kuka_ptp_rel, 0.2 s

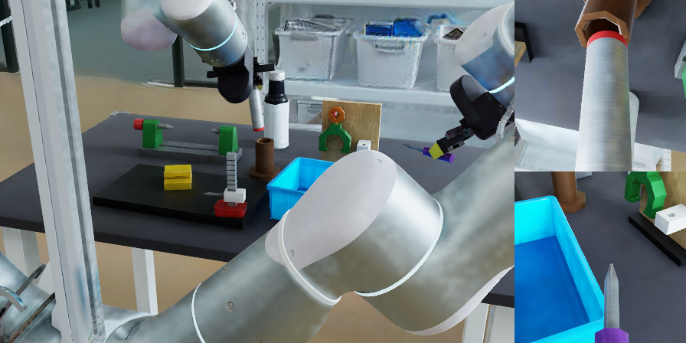R joints 12 -4 -15 125 -5 60 -66, 578 -408 143, 36 61 -71, 86 -51 0, 16. L joints -44 -58 30 84 74 63 94, 688 -7 214, 79 -5 -62, -6 99 -16, 26. Camera -563 -394 560, 88 27 -39, 29 -96 -1

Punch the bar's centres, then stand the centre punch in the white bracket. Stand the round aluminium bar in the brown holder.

R: PTP_REL {A1 0.00, A2 -0.03, A3 0.00, A4 0.03, A5 -0.02, A6 0.07, A7 -0.01}
R: GRIP(0.0)
L: PTP_REL {A1 -1.19, A2 -3.84, A3 0.61, A4 -2.81, A5 2.49, A6 -1.98, A7 3.04}
L: GRIP(0.0)
